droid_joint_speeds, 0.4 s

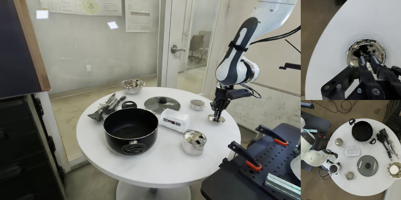R joints -28 34 3 -137 -9 169 -7, 430 -176 49, -3 3 -100, 16 99 2, 18. Camera 33 553 502, 74 -51 -45, -55 -83 3

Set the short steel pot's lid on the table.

[0.00, 0.08, -0.01, 0.05, 0.01, 0.03, -0.03, 1.00]
